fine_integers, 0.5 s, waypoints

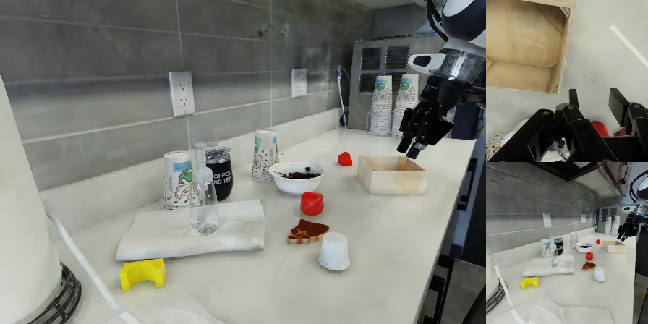R 336 -145 125, 26 26 -93, -79 60 -6, 38. Camera 71 535 314, 76 -57 -31, -61 -79 -4
33576,-14496,12462,-12469,24819,1638,3825

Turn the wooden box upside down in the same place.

33472,-19104,10855,-10268,24886,2450,3372
